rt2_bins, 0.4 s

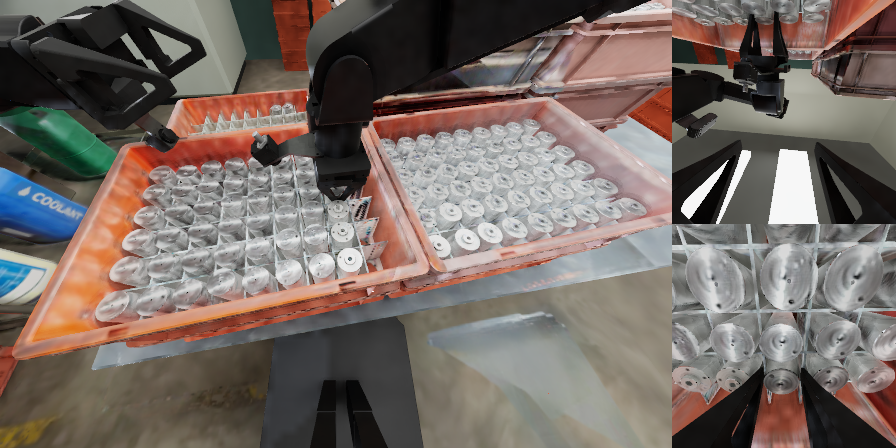R 428 24 195, 0 2 -100, 98 18 0, 41. L 465 192 354, 0 -100 1, 100 0 0, 83. Base. Camera 218 25 444, 50 0 -87, 0 -100 0

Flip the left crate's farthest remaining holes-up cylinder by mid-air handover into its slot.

0 126 128 142 126 132 128 158 128 128 128 128 128 128 40 128 128 128
